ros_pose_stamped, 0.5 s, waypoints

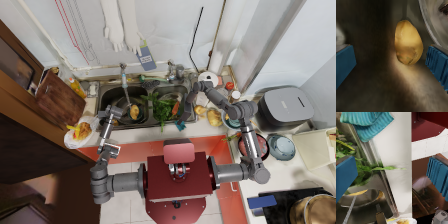R 391 -57 346, -13 30 -95, -97 16 19, 74. L 528 467 148, 24 27 -93, 4 -96 -27, 74. Camera -123 44 1408, 47 -3 -88, -8 -100 -1
right_pose: {position: {x: 0.3915, y: -0.0566, z: 0.3456}, orientation: {x: -0.627, y: 0.761, z: 0.159, w: 0.045}}
right_gripper: {position: 0.0740}
left_pose: {position: {x: 0.5280, y: 0.4665, z: 0.1481}, orientation: {x: -0.983, y: -0.001, z: -0.122, w: 0.137}}
left_gripper: {position: 0.0740}

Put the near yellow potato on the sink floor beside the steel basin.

right_pose: {position: {x: 0.3914, y: -0.0565, z: 0.3457}, orientation: {x: -0.627, y: 0.761, z: 0.159, w: 0.045}}
left_pose: {position: {x: 0.5257, y: 0.4629, z: 0.2373}, orientation: {x: -0.983, y: -0.001, z: -0.119, w: 0.139}}
